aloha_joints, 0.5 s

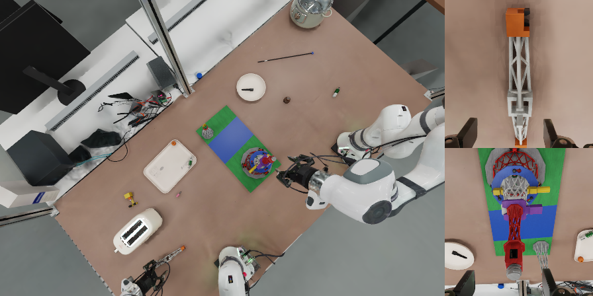R joints 43 -5 30 -104 -28 106 -98, 269 1 441, 50 -1 -87, 1 100 0, 68. L joints 53 14 1 -133 -14 120 -15, 254 820 63, -11 -47 -88, 98 -18 -3, 66. Camera 409 205 1181, 10 -9 -99, -68 -74 0
[0.929, 0.242, 0.016, -2.316, -0.236, 2.097, -0.255, 0.78, 0.750, -0.089, 0.518, -1.814, -0.488, 1.857, -1.706, 0.81]

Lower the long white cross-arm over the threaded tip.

[0.927, 0.306, 0.001, -2.336, -0.283, 2.170, -0.227, 0.78, 0.750, -0.089, 0.518, -1.814, -0.488, 1.857, -1.705, 0.81]
